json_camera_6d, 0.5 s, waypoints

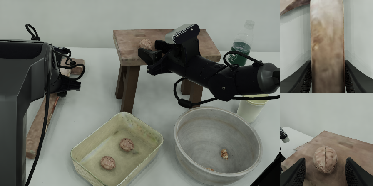R 26 -105 866, -69 -38 61, 72 -40 57, 49. L -232 -4 995, -6 34 94, 99 15 1, 38. Camera 718, 13 -73 -68
{"right": {"position": [0.026, -0.105, 0.866], "rotation": [-0.034, -0.833, -0.553, 0.719, -0.404, 0.565], "gripper": 0.049}, "left": {"position": [-0.232, -0.004, 0.995], "rotation": [0.137, -0.929, 0.343, 0.989, 0.149, 0.008], "gripper": 0.038}}

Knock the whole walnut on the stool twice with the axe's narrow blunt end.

{"right": {"position": [0.026, -0.105, 0.866], "rotation": [-0.035, -0.833, -0.552, 0.719, -0.404, 0.565], "gripper": 0.048}, "left": {"position": [-0.218, -0.081, 0.919], "rotation": [0.150, -0.961, 0.234, 0.987, 0.158, 0.017], "gripper": 0.000}}
